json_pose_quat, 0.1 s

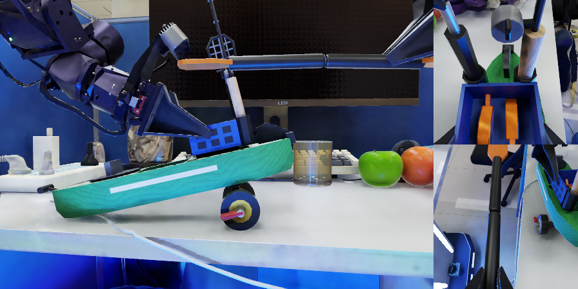R 246 -169 173, 2 83 -56, 100 -3 0, 11. L 380 3 112, 3 -92 -39, -100 -2 -2, 60. Camera -33 -16 111, 100 0 -4, 0 -100 0
{"right": {"position": [0.246, -0.169, 0.173], "rotation": [0.327, -0.635, -0.615, -0.335], "gripper": 0.011}, "left": {"position": [0.380, 0.003, 0.112], "rotation": [0.381, 0.592, -0.586, 0.401], "gripper": 0.060}}

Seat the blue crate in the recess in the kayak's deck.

{"right": {"position": [0.246, -0.175, 0.162], "rotation": [0.314, -0.644, -0.620, -0.319], "gripper": 0.000}, "left": {"position": [0.380, 0.001, 0.119], "rotation": [0.382, 0.582, -0.589, 0.410], "gripper": 0.019}}
